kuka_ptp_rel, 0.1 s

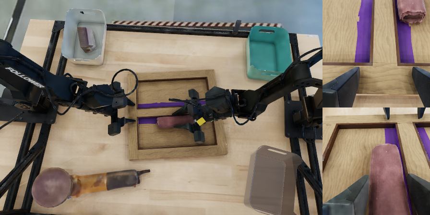R joints 2 111 35 43 -4 -2, -30 -21 39, -11 84 -53, 99 12 0, 38. L joints -6 84 20 20 -9 -10, -8 134 35, 9 -71 -70, -99 -13 0, 55. Camera -276 25 795, 36 1 -93, 6 -100 1

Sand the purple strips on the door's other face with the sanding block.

R: PTP_REL {A1 0.08, A2 0.96, A3 1.61, A4 -0.59, A5 0.04, A6 0.10}
R: GRIP(0.0)
L: PTP_REL {A1 -0.03, A2 0.02, A3 -0.06, A4 0.08, A5 -0.02, A6 -0.02}
L: GRIP(55.6)
